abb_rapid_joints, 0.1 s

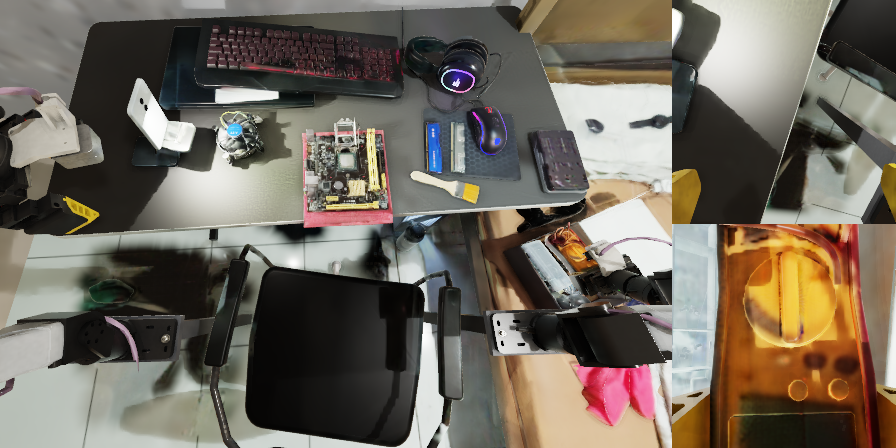R joints -77 144 52 17 -22 -102, 139 -720 -197, 41 -14 -90, 40 -86 32, 74. L joints 1 77 74 -83 13 68, 227 367 187, 8 -23 -97, -93 -38 1, 94. Camera 56 5 547, 29 -2 -96, -1 -100 1
T_ROB_R: MoveAbsJ [-76.8,144.1,52.3,16.7,-21.5,-101.9], vmax, fine, tool0;
T_ROB_R: g_MoveTo 74.3;
T_ROB_L: MoveAbsJ [0.6,76.9,74.2,-82.8,13.0,68.2], vmax, fine, tool0;
T_ROB_L: g_MoveTo 93.6;

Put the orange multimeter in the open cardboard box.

T_ROB_R: MoveAbsJ [-75.0,146.7,52.1,24.1,-15.9,-98.6], vmax, fine, tool0;
T_ROB_R: g_MoveTo 34.2;
T_ROB_L: g_MoveTo 94.4;
